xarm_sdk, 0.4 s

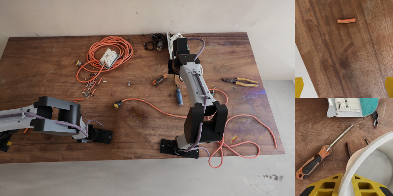R 387 -159 151, 44 -3 -90, 2 -100 5, 7. L -47 501 184, 6 33 -94, 99 -14 1, 94. Camera -46 -70 826, 35 5 -94, 16 -99 0
right.set_servo_cartesian([386.6, -158.7, 151.4, 177.0, -26.2, 2.5])
right.set_gripper_position(60)
left.set_servo_cartesian([-47.4, 501.1, 184.2, 179.4, -19.3, 82.2])
left.set_gripper_position(850)

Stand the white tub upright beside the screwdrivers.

right.set_servo_cartesian([403.7, -100.7, 154.5, 174.6, -27.2, 0.2])
right.set_gripper_position(0)
left.set_servo_cartesian([-55.0, 502.2, 180.1, 179.9, -19.2, 83.6])
